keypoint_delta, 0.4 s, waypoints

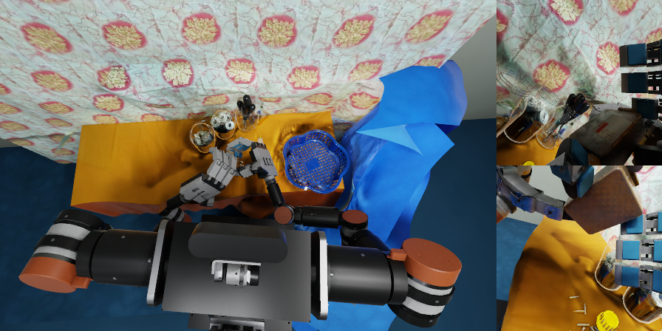R -66 1000 334, -85 49 -17, -5 -40 -92, 51, tips -100 -60 139, -112 -130 143, -80 -139 137, -53 -154 133. L -112 988 325, 6 32 95, 35 -90 28, 61, tips -101 55 141, -118 145 144, -79 142 138, -49 153 132. Camera 1238, 0 95 31, 100 0 0

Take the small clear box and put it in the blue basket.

R500502503499494487500504511t500501501i501502500m508513494r507513494 L500500500498505500501496502t500499500m500501500r500500500
